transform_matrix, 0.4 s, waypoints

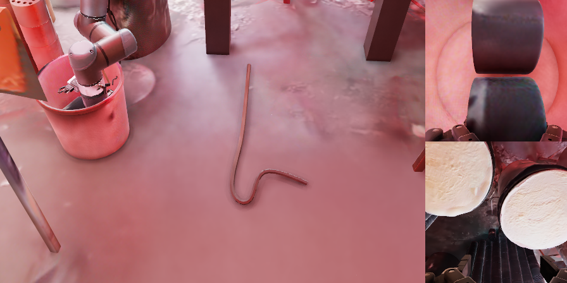R 373 -379 1159, 46 -1 -89, 3 100 0, 87. L -497 632 74, 5 1 -100, 87 -49 4, 75. Camera -1491 173 1205, 64 7 -76, 9 -100 -2
right matrix: -0.889 0.025 0.458 0.373 0.023 1.000 -0.010 -0.379 -0.458 0.001 -0.889 1.159; gripper: 0.087
left matrix: 0.492 0.869 0.049 -0.497 0.870 -0.493 0.008 0.632 0.031 0.039 -0.999 0.074; gripper: 0.075

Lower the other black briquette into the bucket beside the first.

right gripper: 0.088
left matrix: 0.492 0.870 0.044 -0.498 0.870 -0.493 0.008 0.633 0.028 0.034 -0.999 0.088; gripper: 0.088
